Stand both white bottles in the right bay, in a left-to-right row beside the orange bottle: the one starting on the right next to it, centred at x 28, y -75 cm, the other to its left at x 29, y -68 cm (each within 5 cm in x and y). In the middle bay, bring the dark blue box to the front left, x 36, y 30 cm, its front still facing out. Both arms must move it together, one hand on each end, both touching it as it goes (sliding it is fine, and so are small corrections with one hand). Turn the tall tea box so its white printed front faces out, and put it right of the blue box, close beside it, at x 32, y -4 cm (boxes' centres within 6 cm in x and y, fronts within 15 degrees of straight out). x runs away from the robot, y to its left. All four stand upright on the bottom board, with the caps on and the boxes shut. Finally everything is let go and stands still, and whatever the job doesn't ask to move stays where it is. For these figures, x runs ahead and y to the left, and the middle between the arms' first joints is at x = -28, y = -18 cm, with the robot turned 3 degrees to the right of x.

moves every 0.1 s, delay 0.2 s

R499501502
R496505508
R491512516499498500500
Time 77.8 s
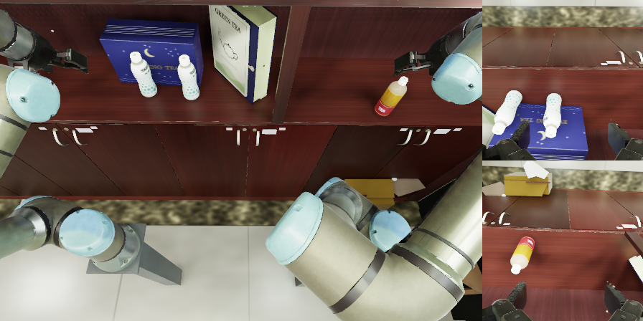C562 R612635386501588548400502499088 L386638388502588547400502500087

R485519525499497500500
R477525532498497500500
R467531539499497499500
R455536542499496499500
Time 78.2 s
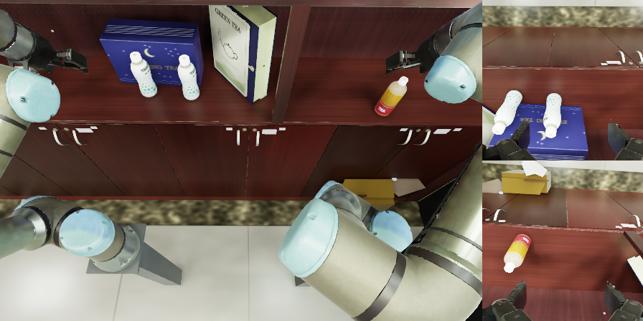C562 R607640393500588547400502496088 L386638388502588547400502500087

R442541543501496499500
R430544539501496500500
R418546534502496500500
R410547525503496501500
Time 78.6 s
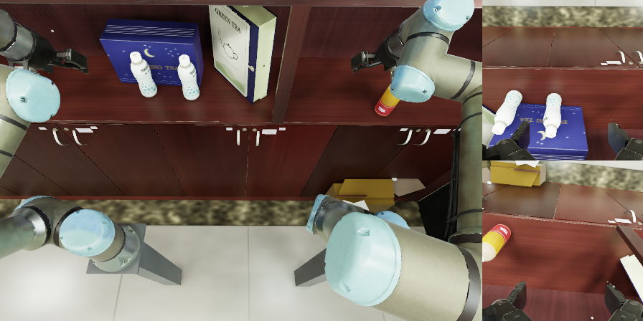C562 R591652406499588547400503492088 L386638388502588547400502500087

R404547515504496501500
R403546504505496502500
R406542494505496503500
R414538485505497503500
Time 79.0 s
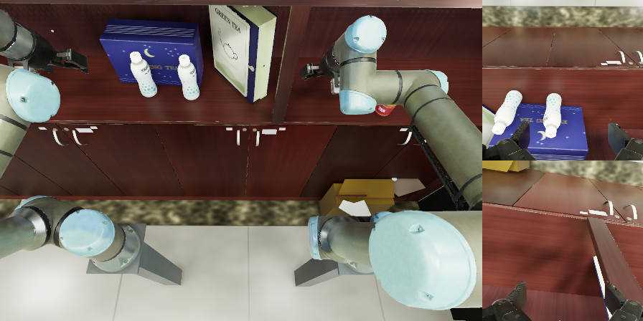C562 R554670413495586551401502487088 L386638388502588547400502500087

R424533480504497503500
R438527479503498503500
R454521481502498503500
R472513487
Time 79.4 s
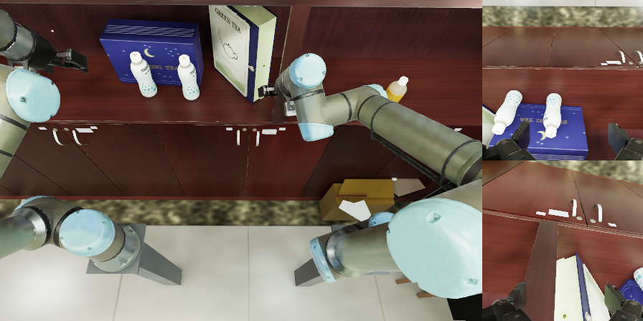C562 R528681408490583555401499484088 L386638388502588547400502500087

R488506494
R497502499
hold
hold
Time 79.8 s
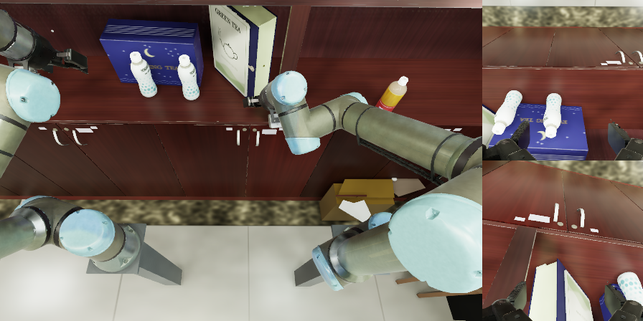C562 R519686403488582556402498482088 L386638388502588547400502500087

hold
R497499504502500500500
R489498514504499500500
R478498529506499500500
R465499544508498499500
R453502554511498499500
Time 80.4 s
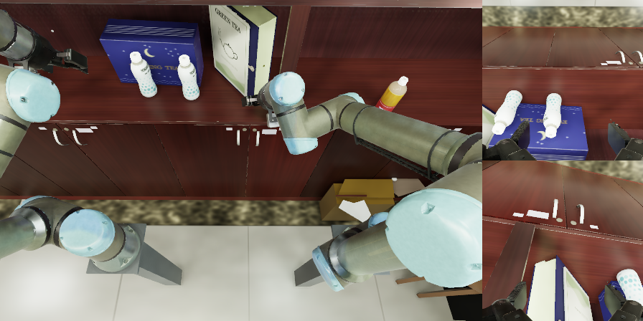C562 R516685406488580558402498482088 L386638388502588547400502500087

R442507559514498499500
R434515559515498500500
R427524555515498501500
R425533547515498502500
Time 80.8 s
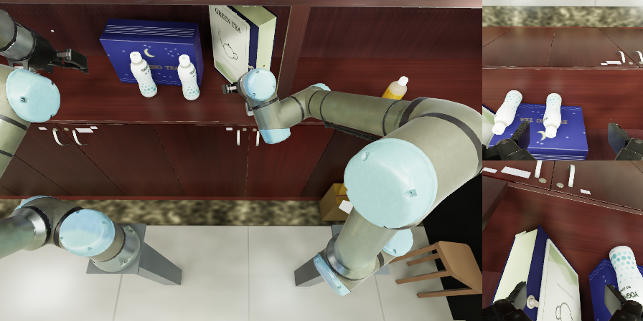C562 R498686424486571569402501480088 L386638388502588547400502500087

R425541537515499503500
R430547526515499503500
R437550516513500503500
R446550507512500503500
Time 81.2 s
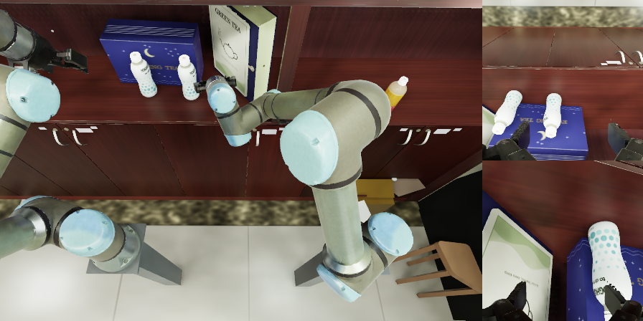C562 R471698440483556581402502478088 L386638388502588547400502500087

R456546501509500504500
R469536497507499503500
R481523497504500502500
R492510498
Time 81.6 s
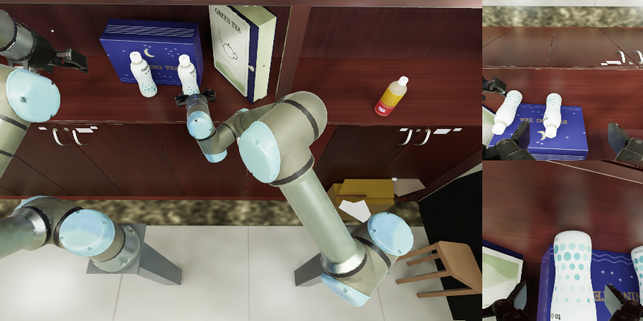C562 R453715442480543588402501478088 L386638388502588547400502500087

R498503499
hold
hold
hold
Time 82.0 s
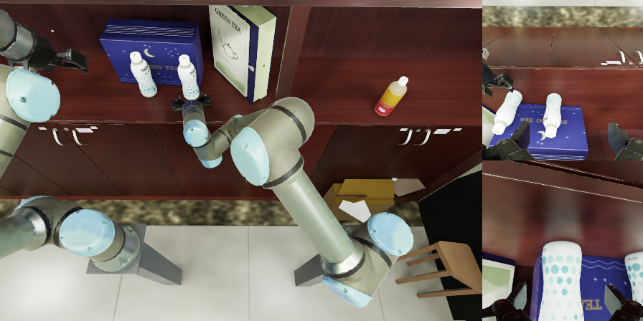C562 R449719441480541589402500478088 L386638388502588547400502500087

R499503506
R498504511
R497505517
R497505517
R497505517
R497505516
R497505516
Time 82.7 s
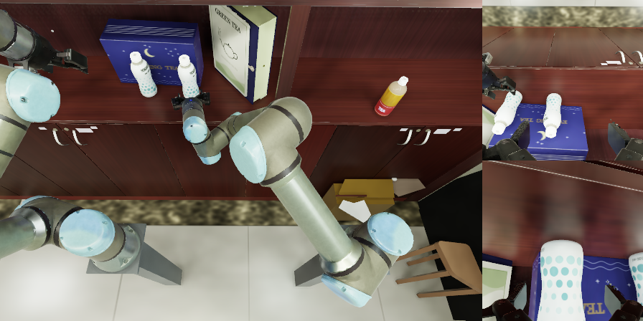C562 R448720446480541589402500478088 L386638388502588547400502500087

R498504512
R498503512
R498501514
R497501518
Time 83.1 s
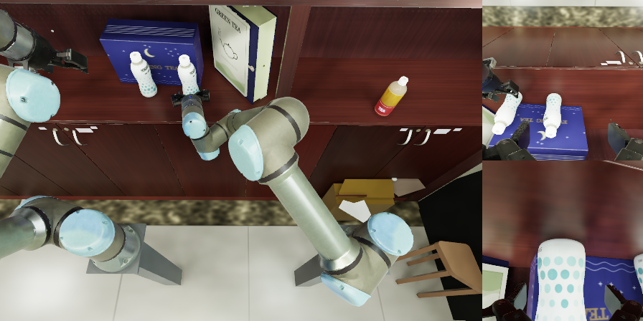C562 R447722452480541589402500478088 L386638388502588547400502500087

R497501517
R497501516
R498501516
R498501515
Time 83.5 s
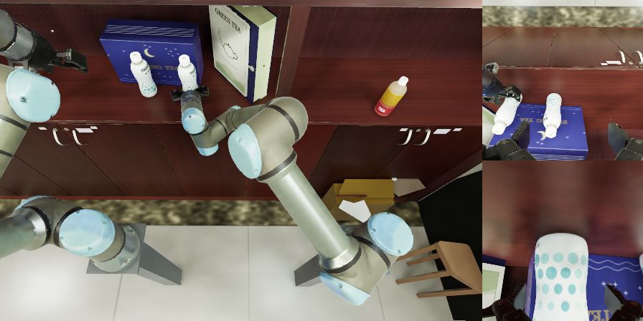C562 R446722457480541589402500478088 L386638388502588547400502500087

R498501513
R499501508
R500501504500500500460
R500501501500500500460
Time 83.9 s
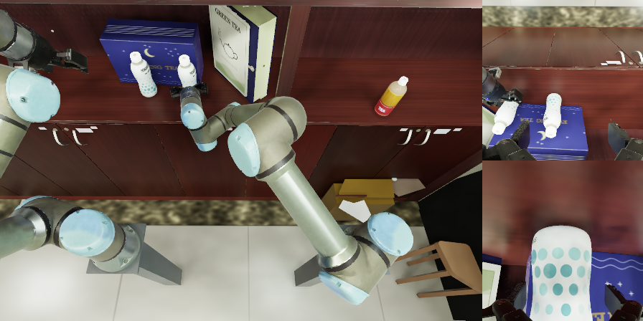C562 R444722462480541589402500478088 L386638388502588547400502500087

R500500501500500500460
R500500501500500500460
R500500501500499500460
R500500501500499500460
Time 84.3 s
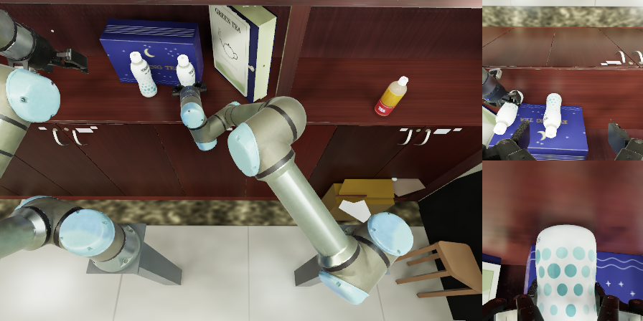C562 R444722462480541589402500478055 L386638388502588547400502500087

R500500500500500500460
R501500500500500500460
hold
hold
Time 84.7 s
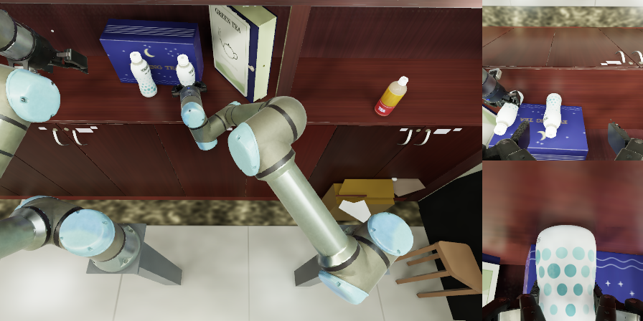C562 R445722462480541589402500478054 L386638388502588547400502500087

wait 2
R500495498
R501489496
R501484494
R500479494
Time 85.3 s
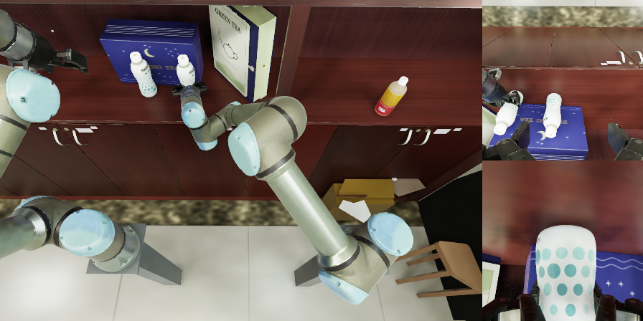C562 R445722462480541589403500477054 L386638388502588547400502500087

R500479495
R500479495
R500484496
R500490498
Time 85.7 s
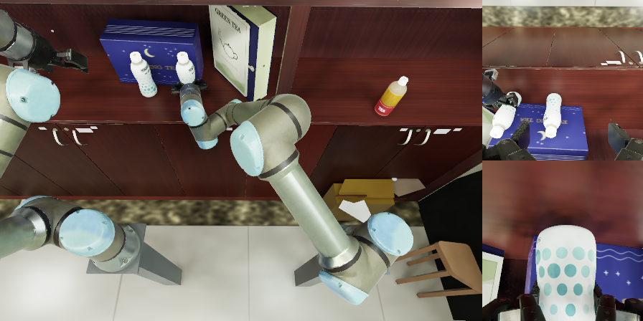C562 R445717460479541589403500477054 L386638388502588547400502500087

R500495500
R499496500
R499496500
R499496500
R500496500
R500498500
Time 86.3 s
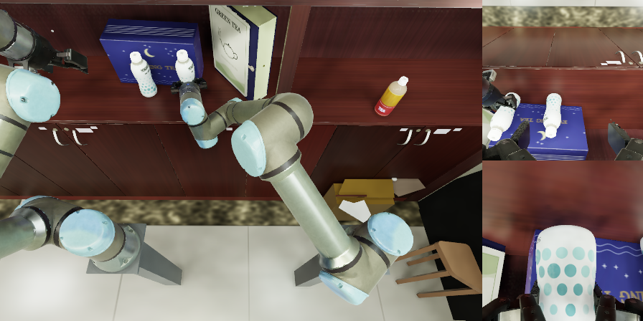C562 R445714459479541589403500477054 L386638388502588547400502500087

hold
hold
hold
R502500499
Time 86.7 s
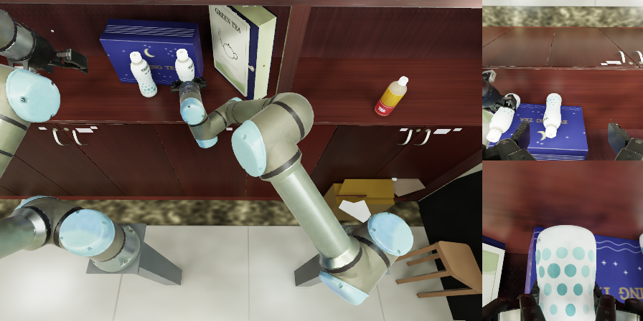C562 R445713459479540589403500477054 L386638388502588547400502500087

R509497496500501500490
R519491491500503500490
R531484486500504500490
R541480480500505500490
R551477474500505500490
R559474467500506500490
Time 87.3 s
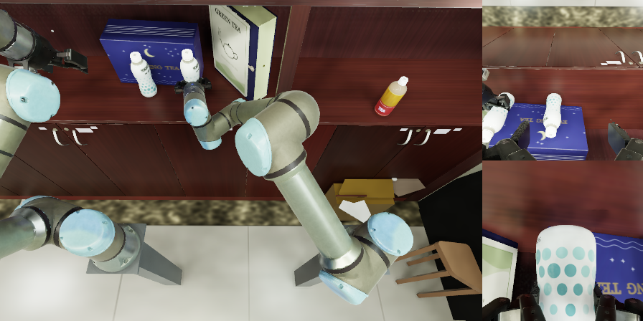C562 R455709455483541590402500481054 L386638388502588547400502500087

R565474461500507500490
R570474455500508500490
R575475449501508500490
R578476443501508500490
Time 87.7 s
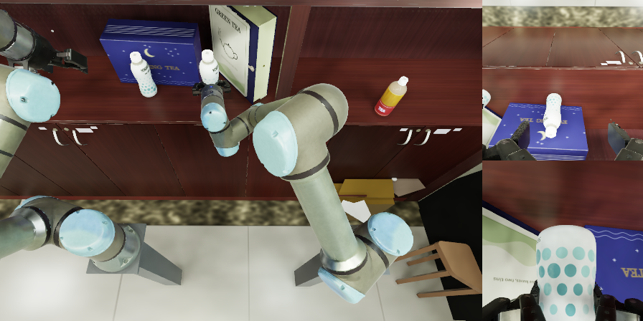C562 R477701442490541591401500489054 L386638388502588547400502500087

R579479439501508500490
R578482436500508501490
R577485435500507500490
R573488435500507500490
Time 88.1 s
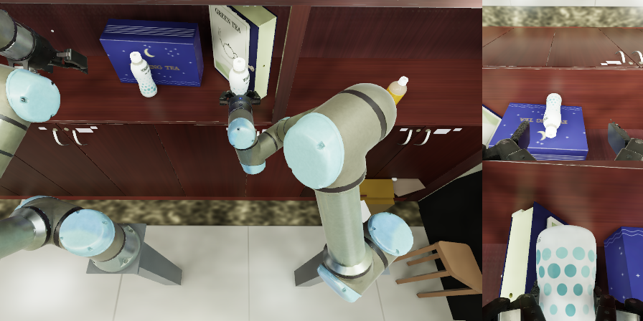C562 R502694424498540592400500498054 L386638388502588547400502500087

R568491438501507500490
R560494442501506501490
R552496448501505500490
R543498456500504500490
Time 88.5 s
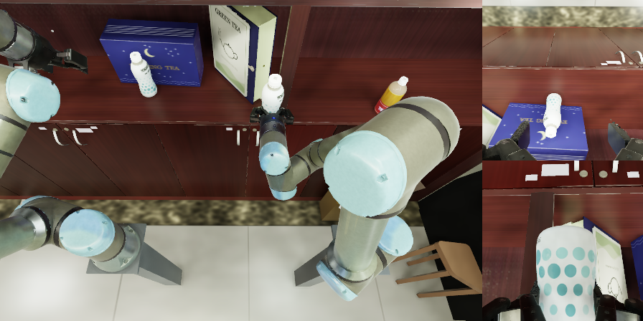C562 R531689399507540592400499508054 L386638388502588547400502500087

R532499467500504500490
R520500480
R508500492
R502500498
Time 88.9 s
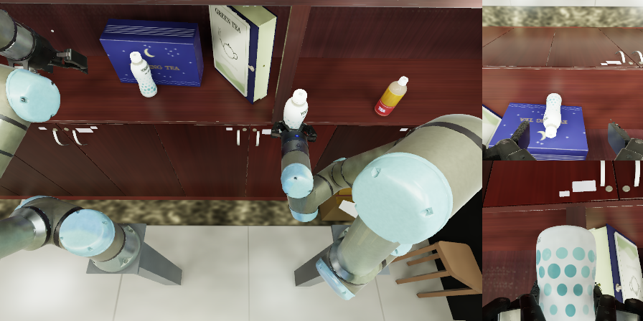C562 R544689387511539591401499512054 L386638388502588547400502500087

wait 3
R501501503
R505504512
R511509525498501500490
R518514539497502500490
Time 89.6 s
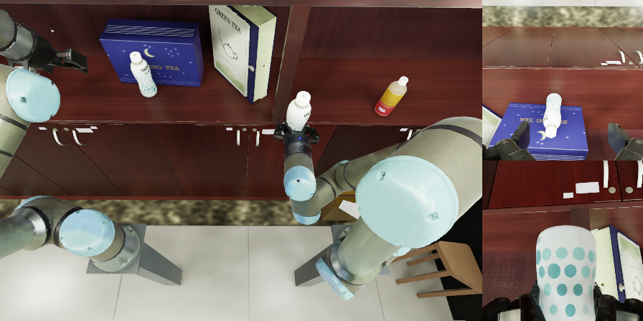C562 R545689387511539591401499512054 L386638388502588547400502500087

R527518550496503500490
R537521558497504500490
R549523563497504501490
R560525565498504501490
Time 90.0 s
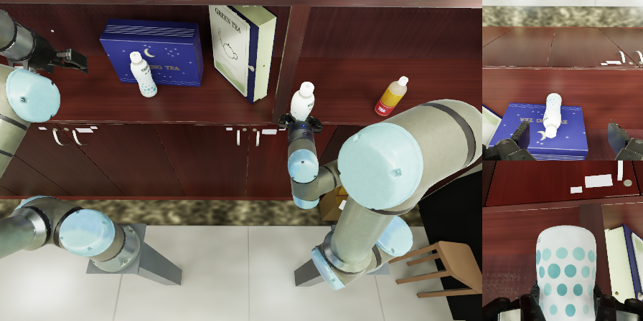C562 R552694401513543590401500515054 L386638388502588547400502500087

R571526563499503501490
R581526559500503501490
R589525551500504500490
R593523542501504500490
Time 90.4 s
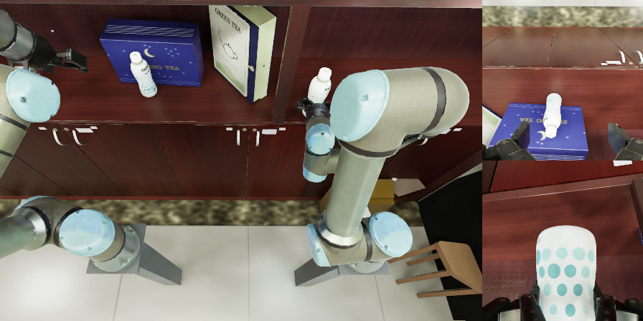C562 R577704427517545588402499520054 L386638388502588547400502500087

R592522531501503499490
R589520522502503499490
R580518513502502499490
R568515507502502499490
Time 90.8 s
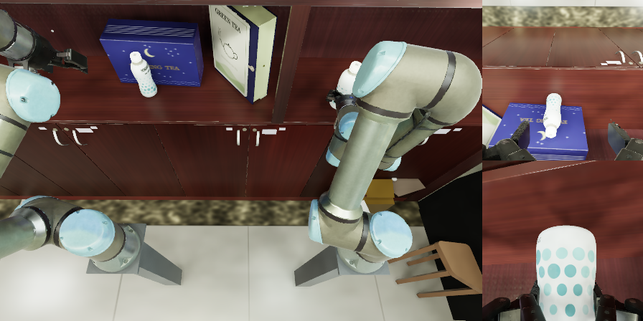C562 R609711441521543588403499524054 L386638388502588547400502500087

R551511502502501499490
R531507500
R514504500
R503501500
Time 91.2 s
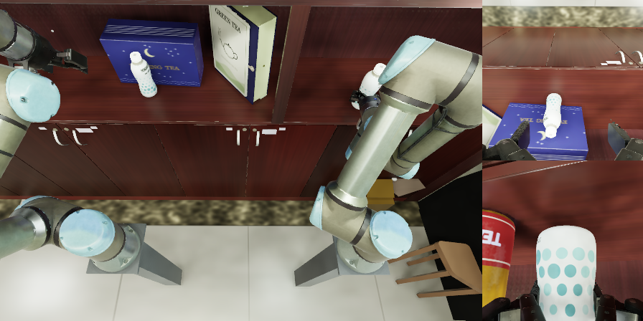C562 R630716443524541588403500526054 L386638388502588547400502500087

hold
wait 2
R500507500
R500513500
R500517500
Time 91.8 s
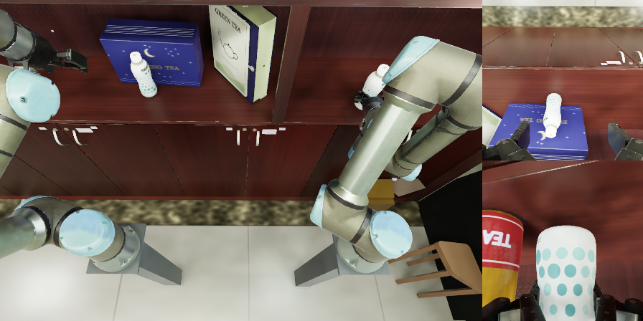C562 R631716443523541588403500526054 L386638388502588547400502500087

R500513500
R500510500
R500505500500500500519
R500503500500500500519
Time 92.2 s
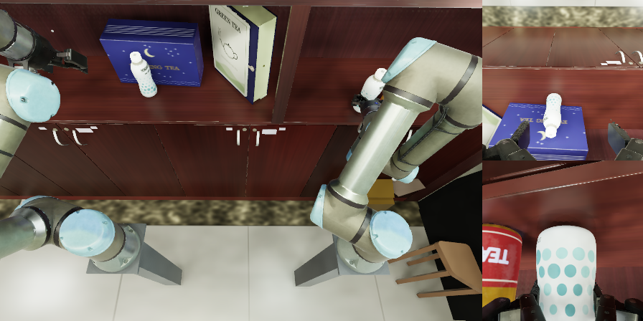C562 R631721443523541588403500526054 L386638388502588547400502500087

R500500500500500500519
R500500500500500500514
hold
hold
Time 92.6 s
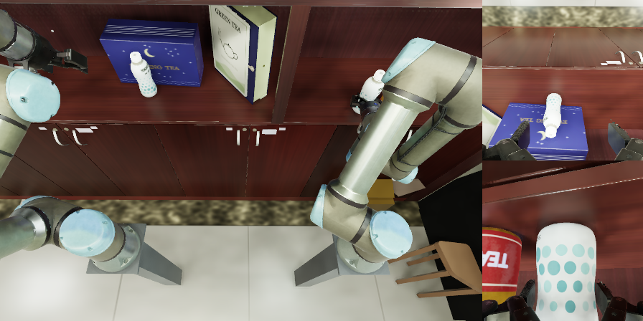C562 R631722443523541588403500526073 L386638388502588547400502500087

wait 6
R498500495
R497500489
R495499484
R495499484
R495498485
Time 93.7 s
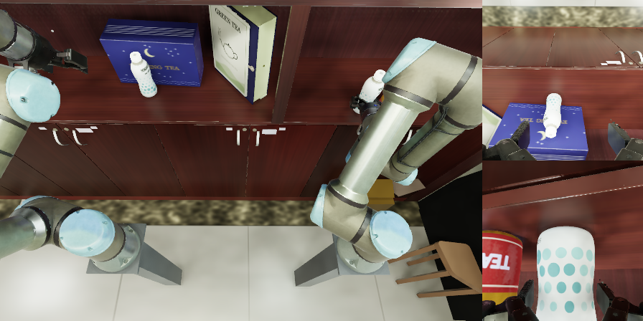C562 R630722440523541588403500526073 L386638388502588547400502500087

R496499486
R496499488
R497499489
R497500490
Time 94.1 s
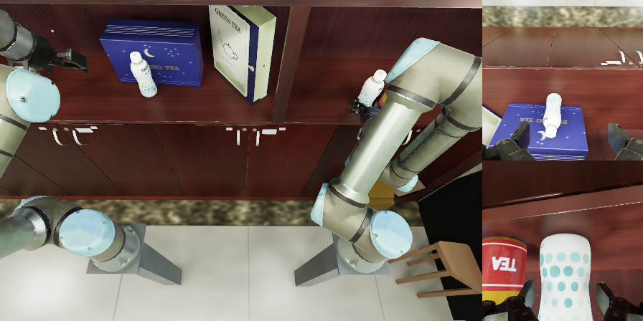C562 R629721436523541588403500526073 L386638388502588547400502500087

R497499490
R497500493
R497496492500500500460
R497491491500500500460
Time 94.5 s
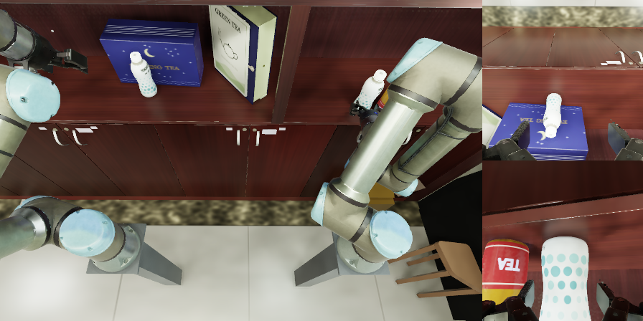C562 R628721432523541588403500526073 L386638388502588547400502500087

R497487489500500500460
R497487489500500500460
R498491492500500500460
R498496495500500500469
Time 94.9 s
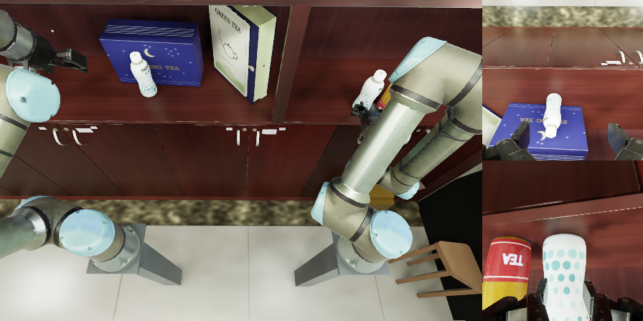C562 R627718429523541588403500526037 L386638388502588547400502500087

R499499499500500500481
hold
hold
hold
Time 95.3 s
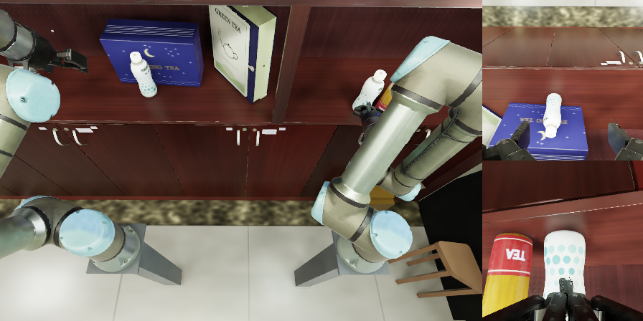C562 R626716427524541588403500526001 L386638388502588547400502500087

R499498499500501500500
R497492497498504501500
R494484493497508503500
R489475487496511504500
R486469479496514504500
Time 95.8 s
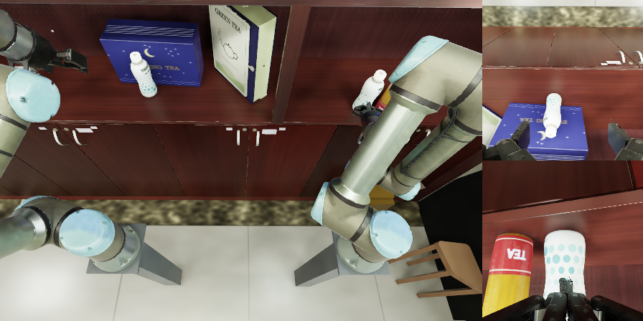C562 R626714426527543586405499530000 L386638388502588547400502500087

R483464471496516503500
R482461462497518502500
R482461453498518500500
R483462448499517499500
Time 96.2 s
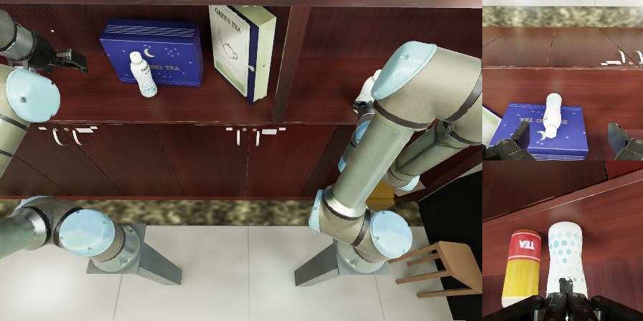C562 R620702417541548577412497548000 L386638388502588547400502500087

R486465447499515498500
R490470452500513498500
R493476460501510498500
R496486474501506499500
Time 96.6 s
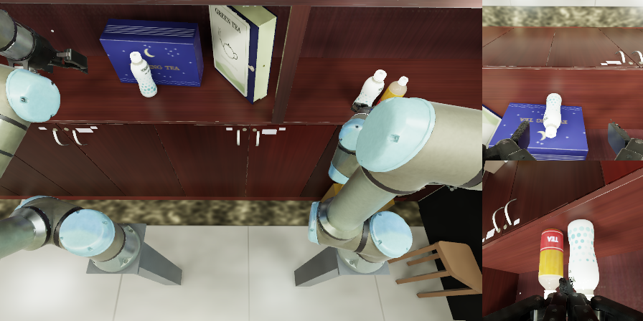C562 R616691400555549568422499563000 L386638388502588547400502500087

R498494488
R500499497
hold
hold
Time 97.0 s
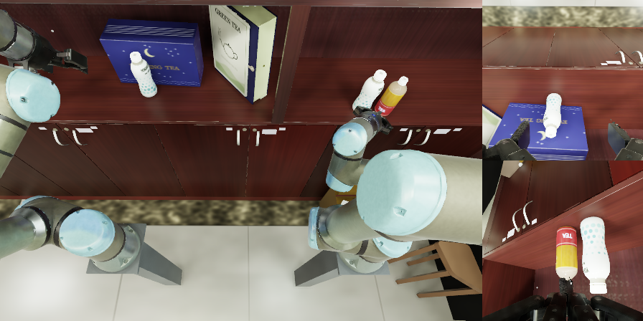C562 R615686392560547565427500568000 L386638388502588547400502500087

hold
L501501502
L503505508501501500500
L505511516503501499500
L507518524505502499500
L509522530506502499500
L510526534507503499500
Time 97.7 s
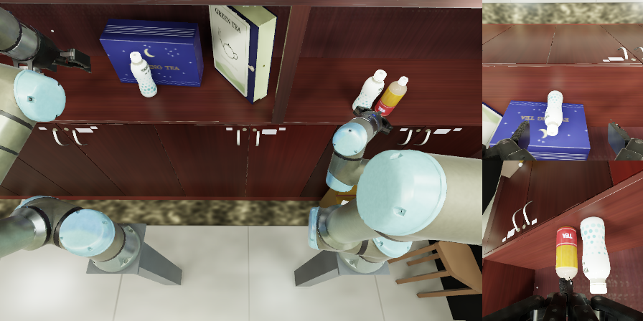C562 R615686392560547565427500568000 L387640392503587549400502501087

L510530535508503498500
L508534533509503498500
L507535531509503499500
L505535527509503499500
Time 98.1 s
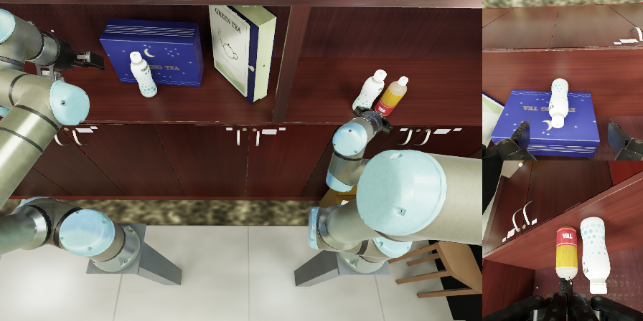C562 R615686392560547564427500568000 L390651406506581558400504505087

L504534523509503499500
L502533518509503499500
L501530514509503500500
L499527509508502500500
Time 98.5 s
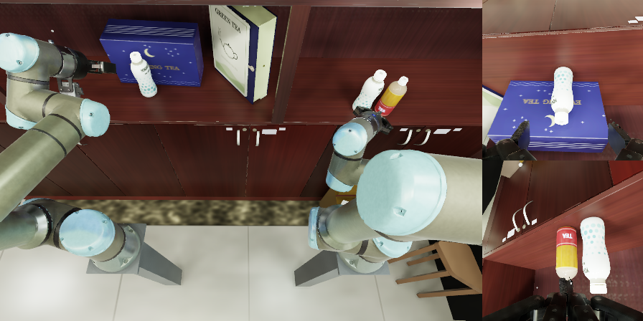C562 R615686392560547564427500568000 L392662414509574566400504509087

L499523505507502500500
L498518502506502500500
L498513501505502500500
L498508500503501500500
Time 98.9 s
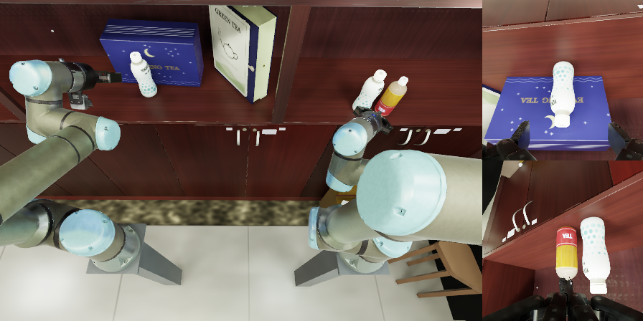C562 R615686392560547564427500568000 L391671417511567574401503513087

L499504500
hold
hold
hold
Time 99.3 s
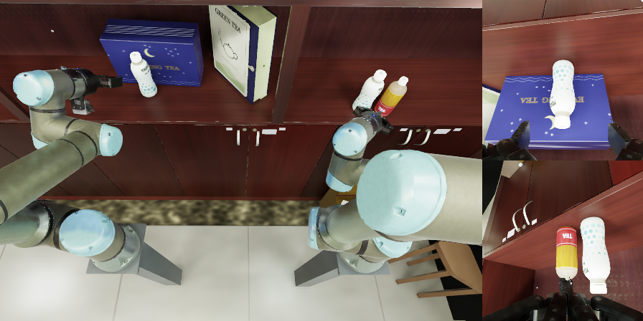C562 R615686392560547564427500568000 L391673417512565575401502514087

hold
L501502502
L502504507501500500500
L504507515502500499500
L506511522503501499500
L508516528504501499500
L508520532505502499500
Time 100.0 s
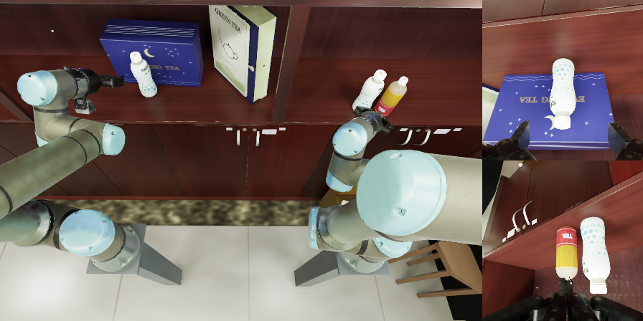C562 R615686392560547564427500568000 L392676421512563576401503514087

L508525535506501499500
L508530535507502499500
L507535533507502499500
L506539530507502499500
